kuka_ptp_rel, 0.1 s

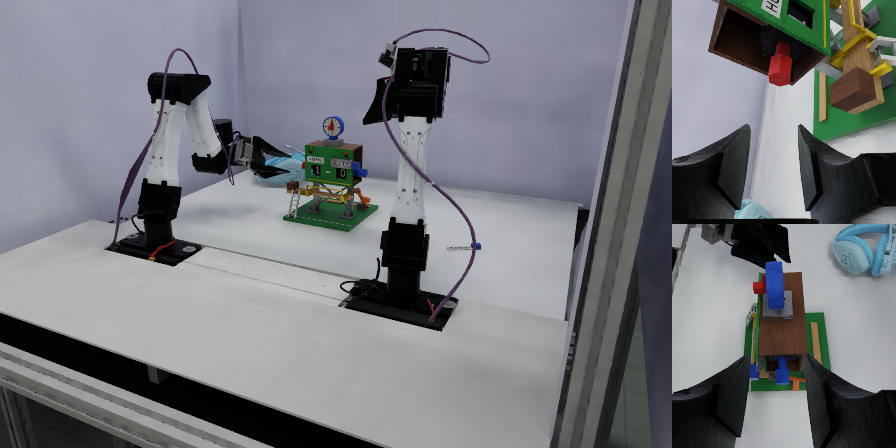R joints 11 107 104 -50 -71 -50, 382 -72 282, 0 97 -26, 100 -1 -2, 45. L joints 6 109 38 75 84 57, 380 179 136, 21 -98 0, -49 -11 -87, 39. Camera -878 -591 513, 84 41 -36, 44 -90 0

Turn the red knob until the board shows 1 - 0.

END
